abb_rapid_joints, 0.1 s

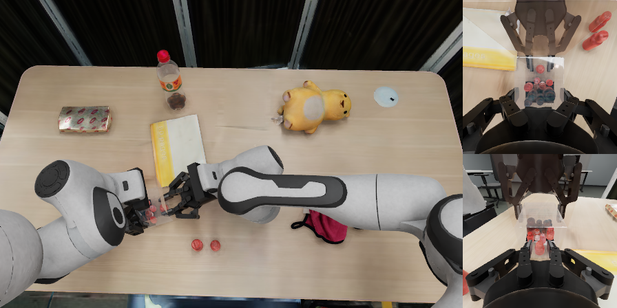R joints 133 -81 -119 -132 -15 159 -144, 384 130 32, -30 85 -44, 94 33 0, 31. L joints -11 0 0 -163 -43 165 55, 365 189 62, 7 -19 -98, -94 -33 0, 80. Camera 189 -66 904, 38 3 -93, 5 -100 -1
T_ROB_R: MoveAbsJ [132.9,-81.5,-119.0,-131.6,-14.9,158.6,-144.4], vmax, fine, tool0;
T_ROB_R: g_MoveTo 31.1;
T_ROB_L: MoveAbsJ [-11.5,0.0,-0.4,-162.6,-42.5,165.0,54.9], vmax, fine, tool0;
T_ROB_L: g_MoveTo 80.0;

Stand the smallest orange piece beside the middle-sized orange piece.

T_ROB_R: MoveAbsJ [133.7,-82.4,-119.0,-131.2,-14.7,158.9,-144.4], vmax, fine, tool0;
T_ROB_R: g_MoveTo 25.7;
T_ROB_L: g_MoveTo 40.1;
